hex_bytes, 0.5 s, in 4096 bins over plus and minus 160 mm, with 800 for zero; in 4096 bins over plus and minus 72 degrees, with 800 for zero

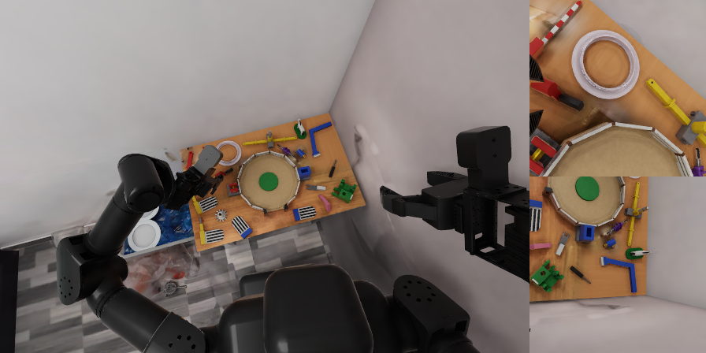R 269 483 145, -17 83 54, 96 1 29, 94. L -177 794 268, 19 87 46, 77 16 -61, 23. Camera 908, -1 95 31, 100 1 0

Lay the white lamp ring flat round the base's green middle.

8008008008008008000008BA7A291B77574591DC40
